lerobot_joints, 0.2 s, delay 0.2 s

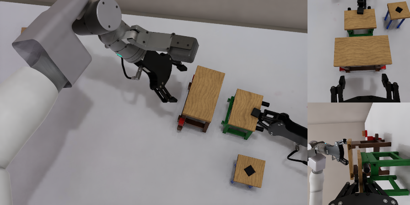R joints 47 43 -71 -49 112 55 57, 516 -145 95, 32 95 -1, 0 -1 -100, 7. L joints -90 19 113 -42 -57 -7 -69, 546 40 131, -9 -63 -77, -99 14 -1, 72. Camera 188 36 993, 33 5 -94, 16 -99 0
{"right_j1.pos": 47.4, "right_j2.pos": 43.5, "right_j3.pos": -71.0, "right_j4.pos": -48.8, "right_j5.pos": 112.3, "right_j6.pos": 55.1, "right_j7.pos": 57.1, "right_grip.pos": 10, "left_j1.pos": -89.9, "left_j2.pos": 19.4, "left_j3.pos": 113.4, "left_j4.pos": -41.7, "left_j5.pos": -57.2, "left_j6.pos": -7.1, "left_j7.pos": -69.0, "left_grip.pos": 99}

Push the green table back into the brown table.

{"right_j1.pos": 46.4, "right_j2.pos": 43.0, "right_j3.pos": -69.9, "right_j4.pos": -51.7, "right_j5.pos": 116.1, "right_j6.pos": 53.5, "right_j7.pos": 52.1, "right_grip.pos": 0, "left_j1.pos": -89.9, "left_j2.pos": 19.4, "left_j3.pos": 113.4, "left_j4.pos": -41.7, "left_j5.pos": -57.2, "left_j6.pos": -7.1, "left_j7.pos": -69.0, "left_grip.pos": 100}
